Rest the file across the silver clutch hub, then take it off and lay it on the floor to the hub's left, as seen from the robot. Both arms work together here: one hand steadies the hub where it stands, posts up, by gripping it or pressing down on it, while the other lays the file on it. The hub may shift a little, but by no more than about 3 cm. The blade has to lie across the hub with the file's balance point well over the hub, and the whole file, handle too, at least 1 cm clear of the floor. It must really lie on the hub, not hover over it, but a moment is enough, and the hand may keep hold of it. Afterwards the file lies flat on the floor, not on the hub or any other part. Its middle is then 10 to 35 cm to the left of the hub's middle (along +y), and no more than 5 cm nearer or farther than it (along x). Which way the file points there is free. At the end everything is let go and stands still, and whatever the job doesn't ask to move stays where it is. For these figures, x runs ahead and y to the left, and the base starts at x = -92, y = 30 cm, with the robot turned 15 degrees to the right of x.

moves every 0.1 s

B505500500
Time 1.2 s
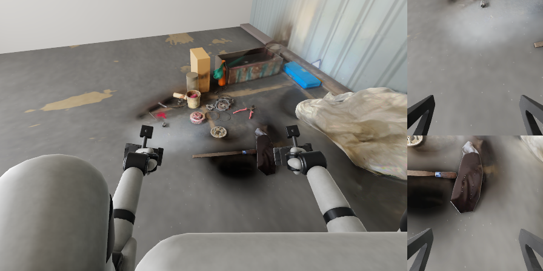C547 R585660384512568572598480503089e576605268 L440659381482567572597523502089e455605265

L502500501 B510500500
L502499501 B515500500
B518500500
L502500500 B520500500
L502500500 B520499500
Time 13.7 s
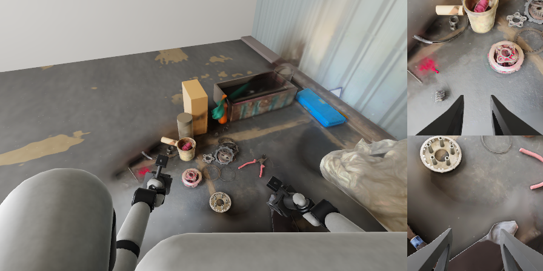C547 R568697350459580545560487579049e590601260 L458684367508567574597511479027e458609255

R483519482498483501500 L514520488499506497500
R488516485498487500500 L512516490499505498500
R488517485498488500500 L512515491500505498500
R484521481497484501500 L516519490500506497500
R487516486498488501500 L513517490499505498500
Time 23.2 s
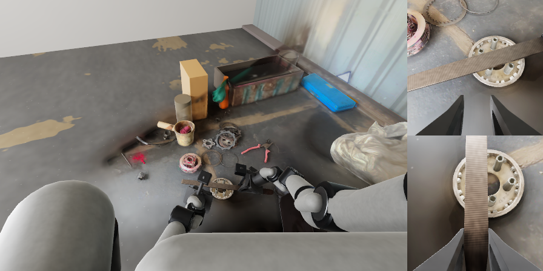C547 R536694361442581506513502599023e562592293 L503687352532566568591500458027e466611247

R503495519 L512509499
R501495517 L509508498
R500495512 L505505498
R499495511 L504506497
R500495512e497507497 L505506497499499500500
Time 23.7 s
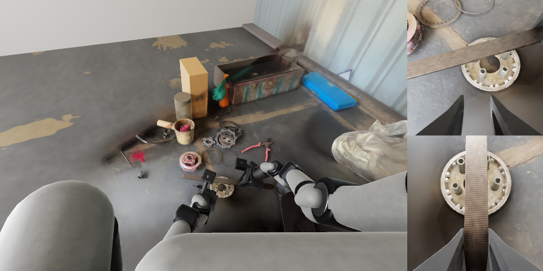C547 R537690365442581507514501599023e562591294 L506686353531565569591500458028e467612248

R500497511 L508505498
R499498509 L508507497
R500498508 L506506496
R500496509 L503504497
R501496508 L501504496
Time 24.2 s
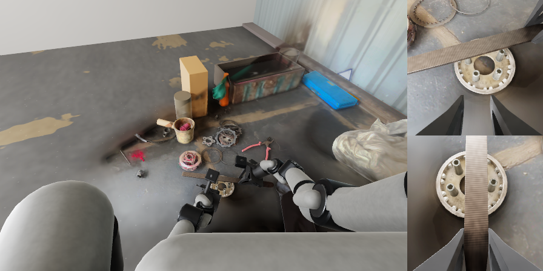C547 R537689366442581507514501599023e562591293 L509685353532566569591500458028e469612248

R501495507 L500503497
R500496506 L500503497
R500496505 L500503497
R500496506 L500503497
R501497505 L500503497
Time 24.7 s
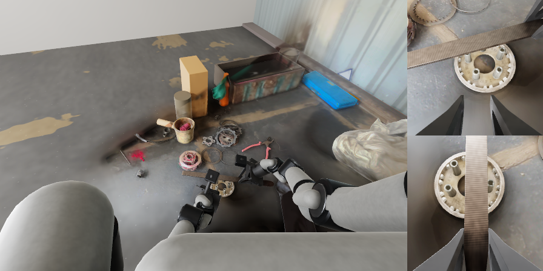C547 R537688367442581508514501599023e561591293 L509686352531566568591500459028e469612248

R501498504 L500502498
R500499502
hold
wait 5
L502505505
R500501500 L504509509
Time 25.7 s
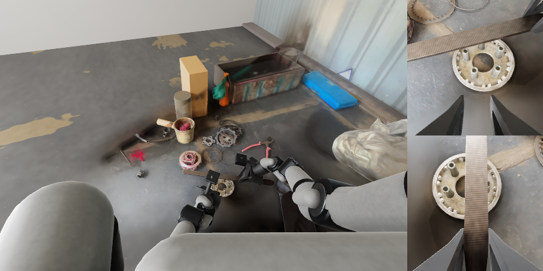C547 R537688368442581508514501599023e561591294 L510687352531567568591499459028e470612249

R499504499 L506516514500499500500
R498505499 L507515522
R497507499 L507514525
R497508498 L507512523
R498509498 L507510520
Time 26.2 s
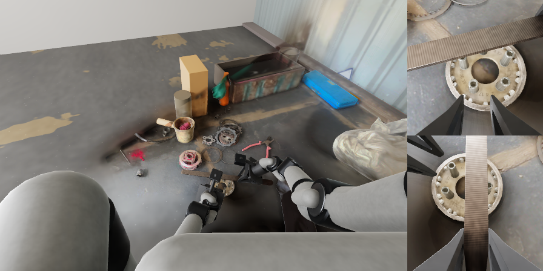C547 R536688368442581508514501599023e561591294 L512694359530567568592500460028e476610259

R498509497 L506510517
R498509498 L506507514
R497508498 L505505512
R498507498 L504504509e506498513
R499505498 L503502507
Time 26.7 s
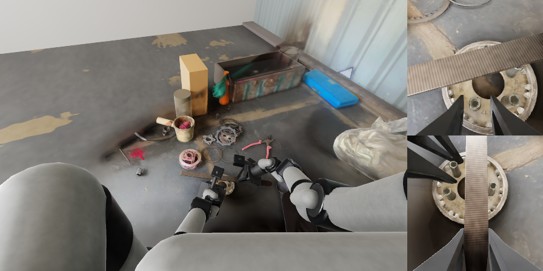C547 R535688367442581507513501599023e560591293 L514696364529567568592500460028e480608267

R500504499 L502501504500500500472
R500503500 L501500502500500500472
R500503500 L500500502500500499485
R500503500 L500500502500500499489
R500503500 L499500502500500500489
